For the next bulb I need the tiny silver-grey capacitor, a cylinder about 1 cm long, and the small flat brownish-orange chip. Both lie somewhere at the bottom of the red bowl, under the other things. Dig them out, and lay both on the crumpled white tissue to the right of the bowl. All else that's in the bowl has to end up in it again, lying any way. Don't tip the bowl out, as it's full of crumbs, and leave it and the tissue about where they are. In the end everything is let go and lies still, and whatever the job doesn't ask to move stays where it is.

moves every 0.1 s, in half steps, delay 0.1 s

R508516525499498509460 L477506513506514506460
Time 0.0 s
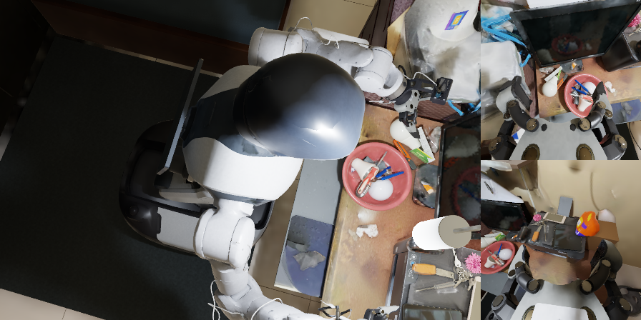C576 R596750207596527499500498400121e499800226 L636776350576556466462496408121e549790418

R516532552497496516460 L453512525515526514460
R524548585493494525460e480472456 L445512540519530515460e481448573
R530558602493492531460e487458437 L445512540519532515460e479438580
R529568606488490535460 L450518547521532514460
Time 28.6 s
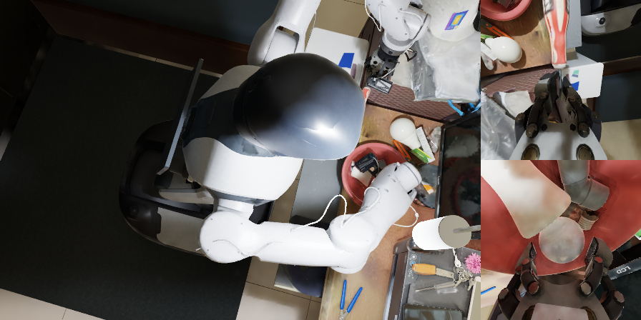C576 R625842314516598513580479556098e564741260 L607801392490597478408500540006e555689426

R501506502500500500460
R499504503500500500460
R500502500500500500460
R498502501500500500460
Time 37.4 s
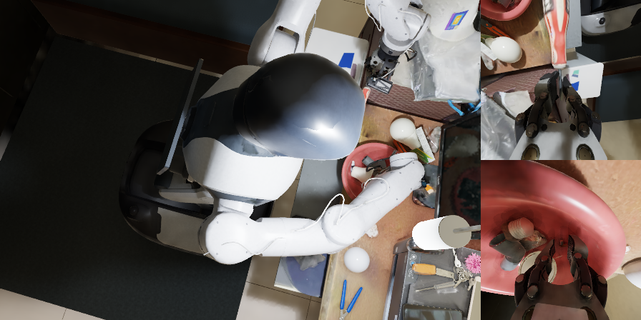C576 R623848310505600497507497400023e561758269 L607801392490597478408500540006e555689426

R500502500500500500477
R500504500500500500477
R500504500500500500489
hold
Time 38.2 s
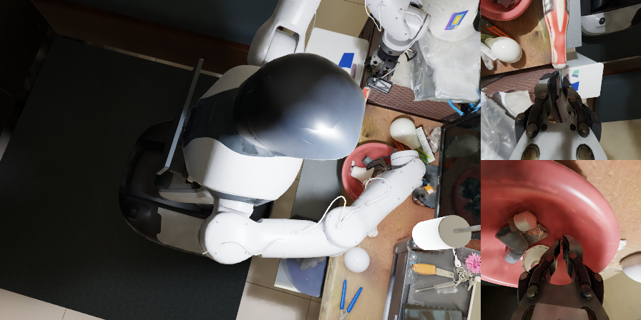C576 R622842311505600497508497400004e562755267 L607801392490597478408500540006e555689426

hold
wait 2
R500464500500498500497
R500430500500496500497
R502408480501484496497
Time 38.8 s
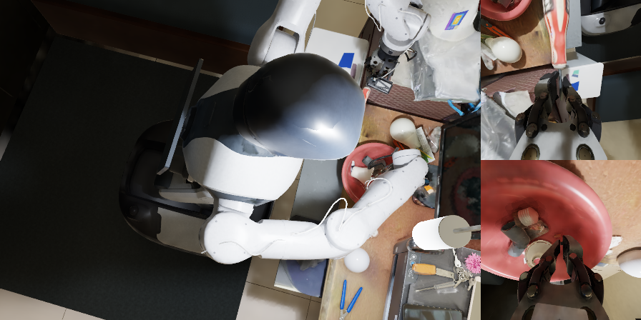C576 R622836311504600497509497400004e562751262 L607801392490597478408500540006e555689426

R499404463500474494497
R494432439500456492497
R491462430499442490497
R482488416497438490497
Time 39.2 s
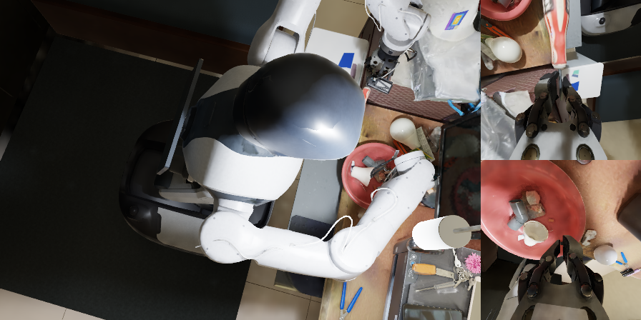C576 R620823302509600500540496408004e561740248 L607801392490597478408500540006e555689426

R480494410499436490497
R478502410499438490497
R479506412497438490497
R481532424498448492497
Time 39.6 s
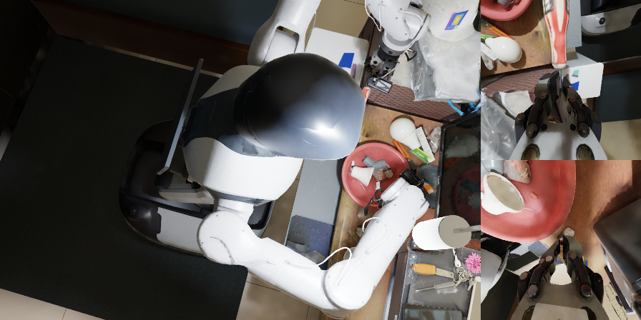C576 R616823286516599505578491438004e556737231 L607801392490597478408500540006e555689426

R484554434500458494497e468526445
R486580461499476498497e483550472
R489596485501492502497
R492582500
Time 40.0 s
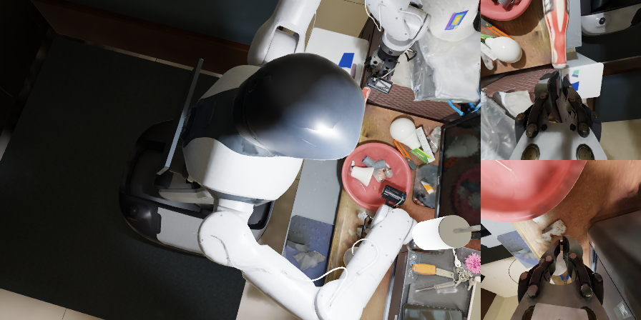C576 R615837277518598508589487455004e552741224 L607801392490597478408500540006e555689426

R494562502501498502497
R499542503
R498534501
R498518501500498500514
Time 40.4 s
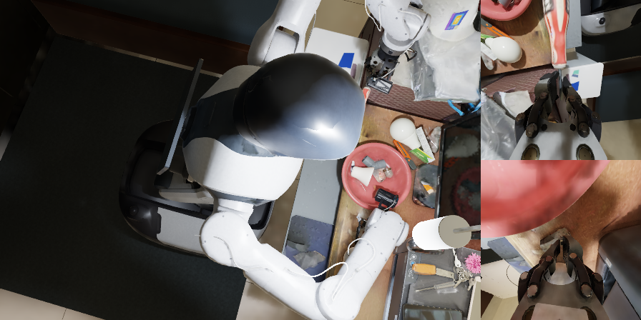C576 R615846277517598508589488456004e553747225 L607801392490597478408500540006e555689426

R498506501500498500512
R501500502500500500509
hold
hold
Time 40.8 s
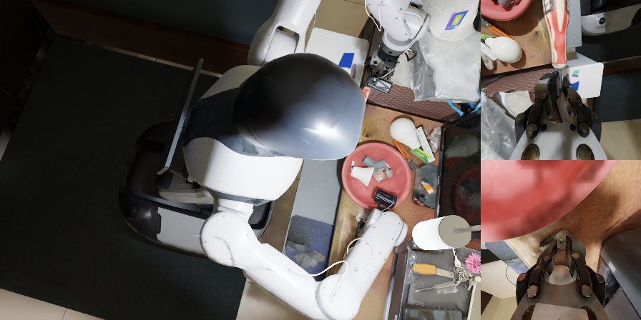C576 R614847277517598508589488457015e552746225 L607801392490597478408500540006e555689426

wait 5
R500468500
R500436500500498500500
R507400510501496497500
R507384517501494497500
R515406554503472503500e511474515
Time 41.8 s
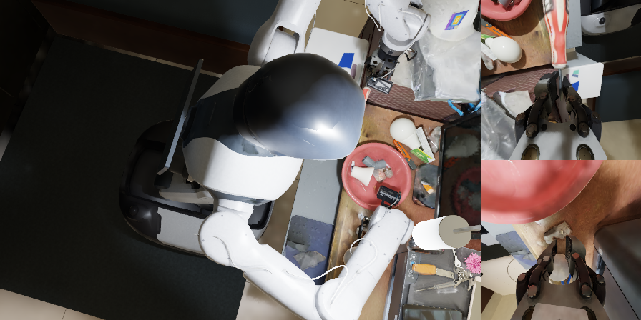C576 R614834279516598508590489458015e553742225 L607801392490597478408500540006e555689426

R522434583504454507500e530496549
R523470612505448511500
R523492621505448511500
R519526614505450509500
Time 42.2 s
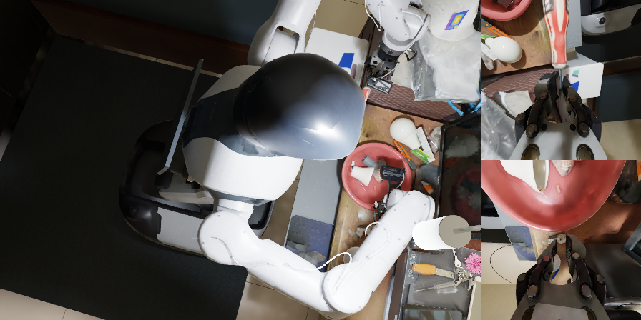C576 R617823296505599515599496489015e557740235 L607801392490597478408500540006e555689426

R517550602505454509500
R507574563502474508500
R502584533501490502500
R497572509
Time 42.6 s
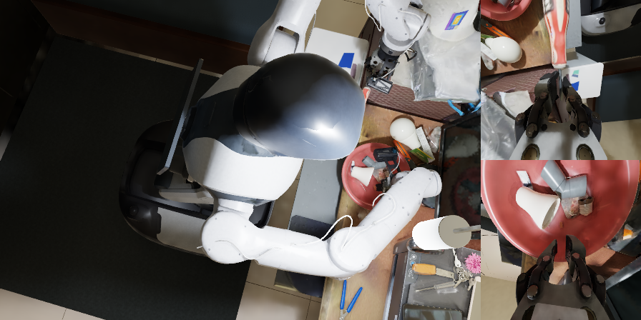C576 R621833312497598518599500515015e563748254 L607801392490597478408500540006e555689426

R495554504
R498526501
R498510501
hold
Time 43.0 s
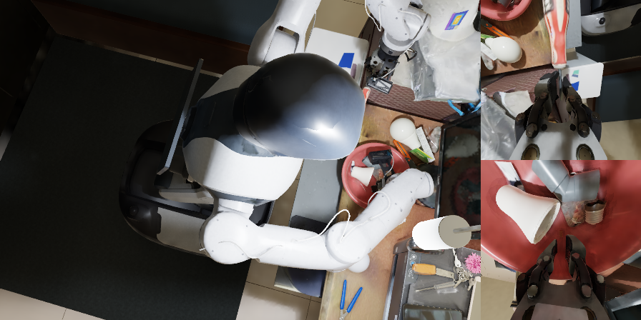C576 R620842313496598518599501515015e562754258 L607801392490597478408500540006e555689426

hold
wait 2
R497506499
R497510499
R497512499501502502500
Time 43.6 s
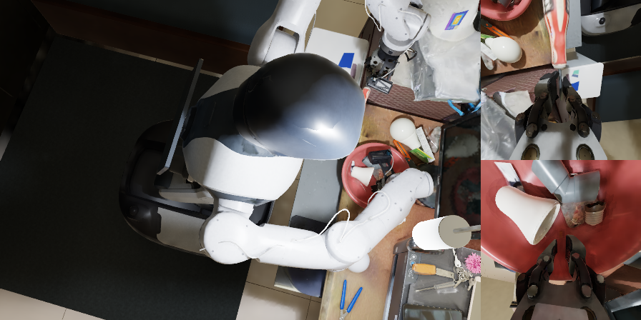C576 R620843313496598518599501516015e562754258 L607801392490597478408500540006e555689426

R499512498
R498510501
R499510503
R499512503
